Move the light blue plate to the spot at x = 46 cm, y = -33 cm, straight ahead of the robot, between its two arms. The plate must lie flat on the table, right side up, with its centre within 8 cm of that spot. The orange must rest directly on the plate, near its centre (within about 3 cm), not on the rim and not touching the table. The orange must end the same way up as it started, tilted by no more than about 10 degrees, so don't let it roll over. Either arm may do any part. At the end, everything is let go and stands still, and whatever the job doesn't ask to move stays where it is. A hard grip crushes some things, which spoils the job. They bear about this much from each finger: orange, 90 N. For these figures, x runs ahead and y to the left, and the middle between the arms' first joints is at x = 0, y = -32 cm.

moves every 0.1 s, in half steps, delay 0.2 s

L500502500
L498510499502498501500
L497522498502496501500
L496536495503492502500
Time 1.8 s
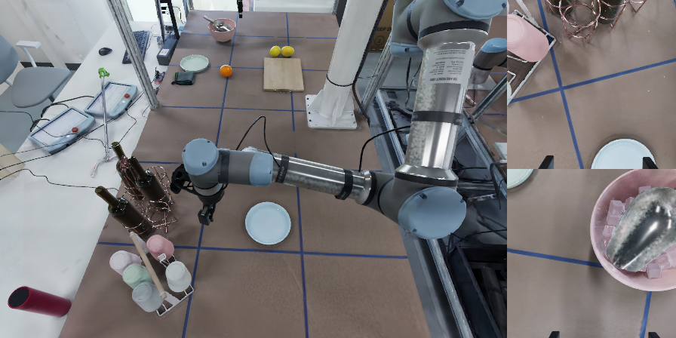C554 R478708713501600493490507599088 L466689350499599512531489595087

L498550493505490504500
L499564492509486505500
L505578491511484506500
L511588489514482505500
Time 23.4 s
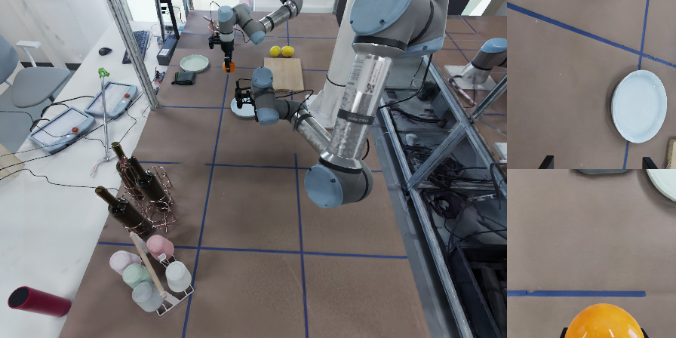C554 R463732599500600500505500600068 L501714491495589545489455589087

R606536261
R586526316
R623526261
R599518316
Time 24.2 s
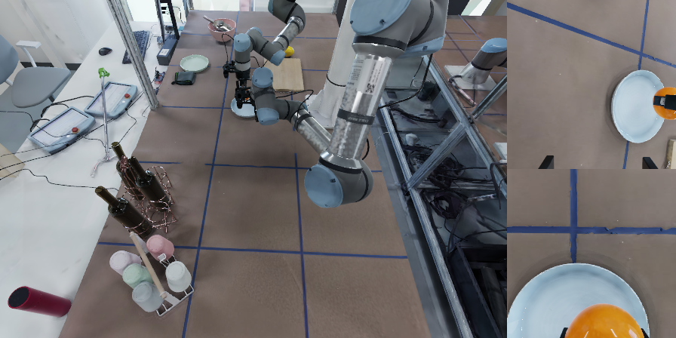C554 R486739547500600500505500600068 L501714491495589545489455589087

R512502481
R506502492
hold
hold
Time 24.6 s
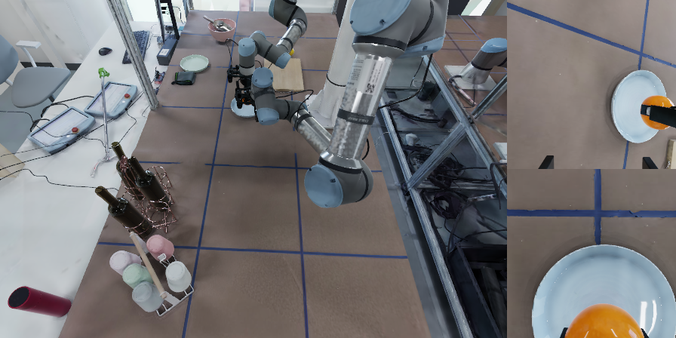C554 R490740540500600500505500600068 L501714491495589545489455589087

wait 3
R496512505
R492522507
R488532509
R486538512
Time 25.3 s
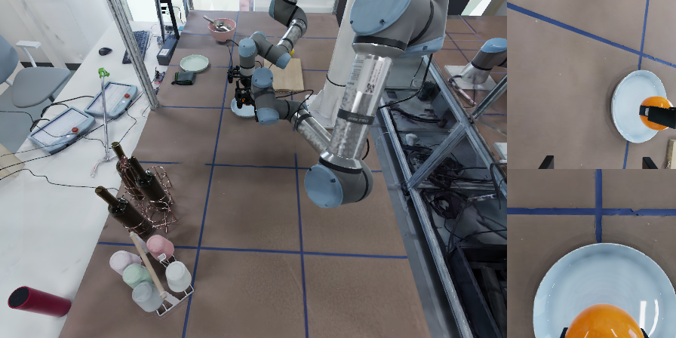C554 R490740540501600501505499600068 L501714491495589545489455589087

R489540511
R490538510
R494532508
R496526505
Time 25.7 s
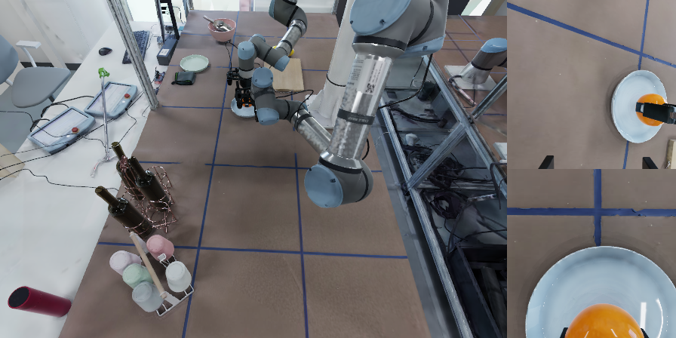C554 R489744540500600500505499600068 L501714491495589545489455589087

R498520503
R500516503
R500512503499502502520
R500508503499502502520
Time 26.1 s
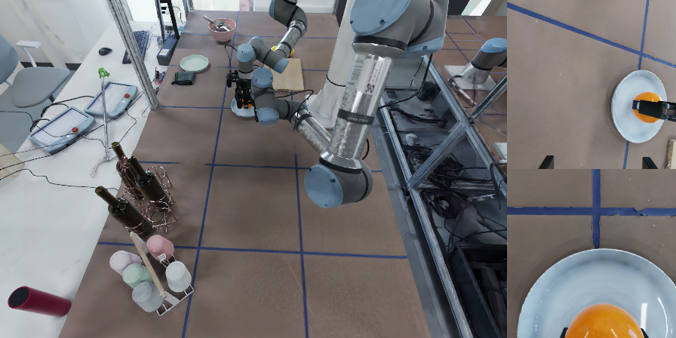C554 R488747541500600500505499600068 L501714491495589545489455589087

R500506503500500500520
R500504503500500500520
R500504503500500500514
hold
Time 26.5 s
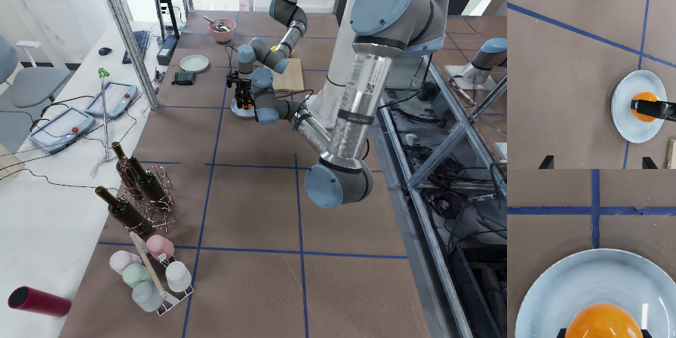C554 R488748541500600500506500600081 L501714491495589545489455589087

R500488503
R502472501
R500438500
R498410499
R496394502
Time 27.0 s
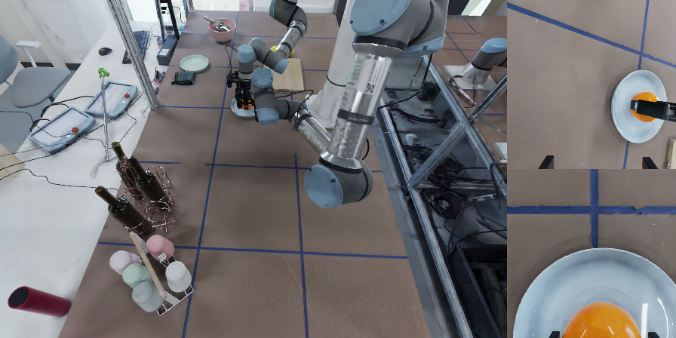C554 R489748541500600500505500600088 L501714491495589545489455589087

R497386500
R497384498
R497384498
R497388498
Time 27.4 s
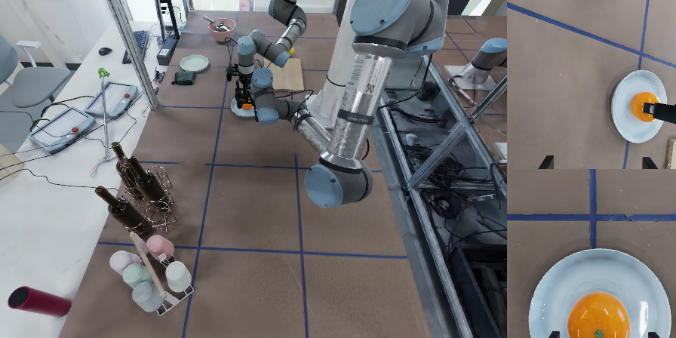C554 R489737542500600501505499600088 L501714491495589545489455589087

R497392498
R497418498
R497442498
R497464498
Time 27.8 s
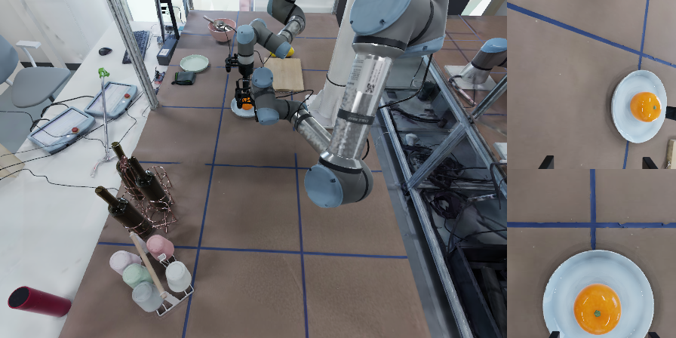C554 R489724541500600501505499600088 L501714491495589545489455589087

R497478498
R497488498
R498496499
hold
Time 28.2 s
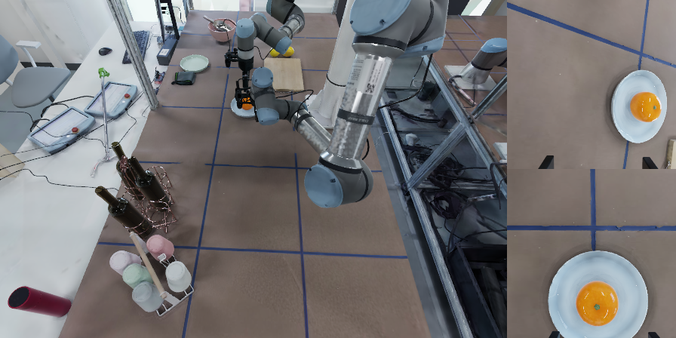C554 R488719541500600500505500600088 L501714491495589545489455589087

R500504500
R500506500
R500506500
R499506502
R500506503
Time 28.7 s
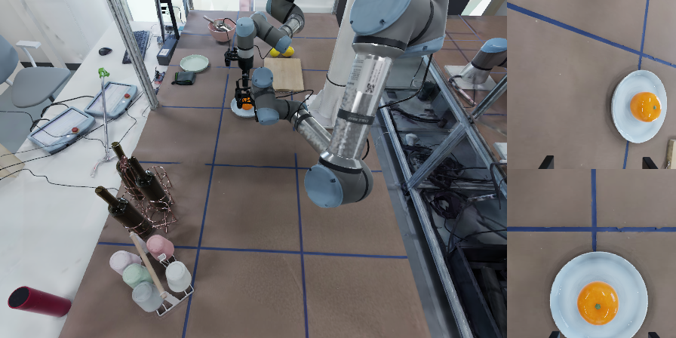C554 R488718541500600500505500600088 L501714491495589545489455589087

R500504503
R500504503
hold
hold
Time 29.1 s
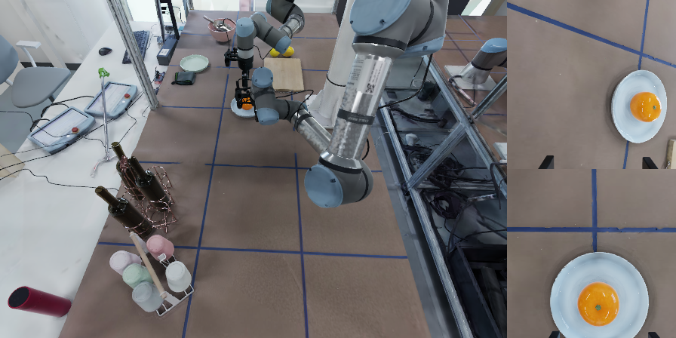C554 R488718541500600500505500600088 L501714491495589545489455589087

hold
hold
hold
hold
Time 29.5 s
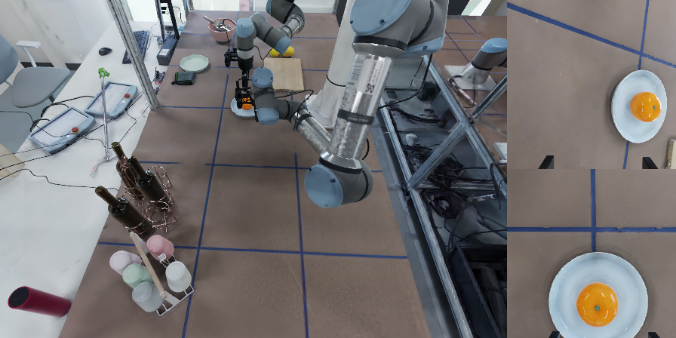C554 R488719541500600500506500600088 L501714491495589545489455589087

hold
hold
hold
hold
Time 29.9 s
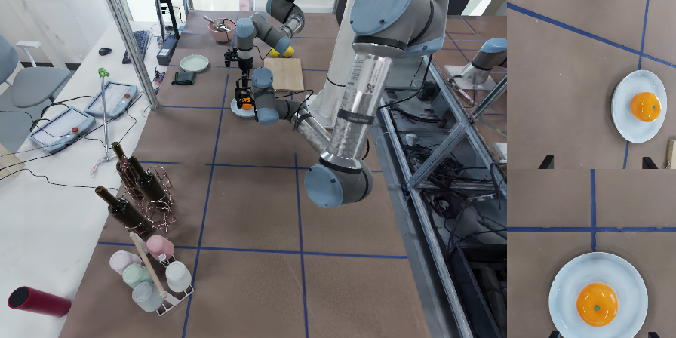C554 R488719541500600500506500600088 L501714491495589545489455589087

hold
hold
hold
hold
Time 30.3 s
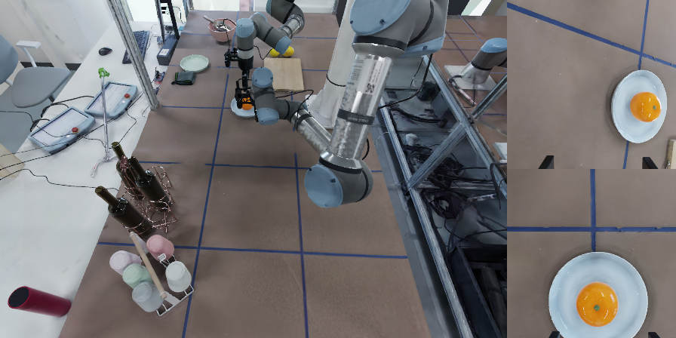C554 R488719541500600500506500600088 L501714491495589545489455589087

hold
hold
hold
hold
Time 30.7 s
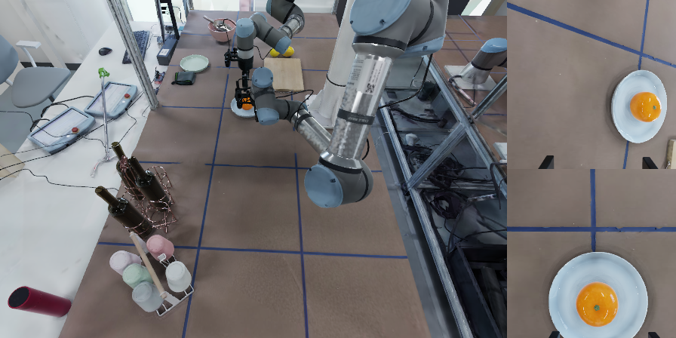C554 R488719541500600500506500600088 L501714491495589545489455589087

done
